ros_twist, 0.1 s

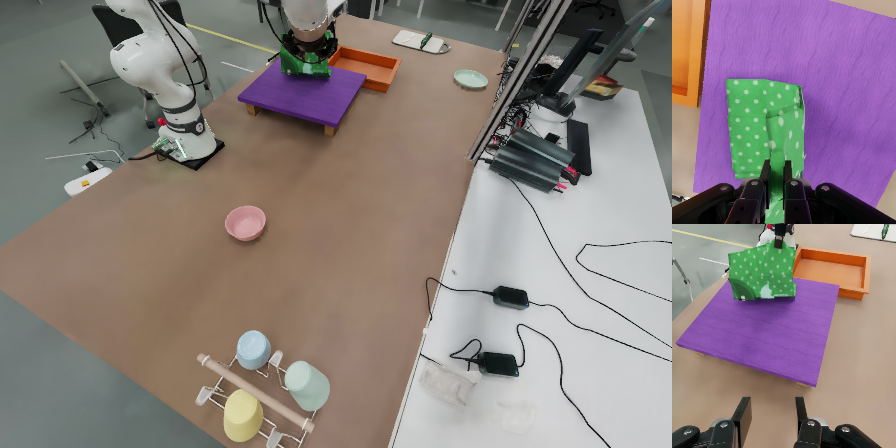R 420 -365 398, -30 62 -72, 90 43 0, 40. L 214 58 309, -16 -6 -98, 37 -93 0, 12. Camera 831 -1084 771, -21 54 -82, 89 45 6

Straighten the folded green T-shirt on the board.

right_twist: {linear: {x: 0.000, y: 0.000, z: 0.000}, angular: {x: 0.00, y: 0.00, z: 0.00}}
right_gripper: {position: 0.040}
left_twist: {linear: {x: 0.000, y: 0.000, z: 0.000}, angular: {x: 0.00, y: 0.00, z: 0.00}}
left_gripper: {position: 0.000}
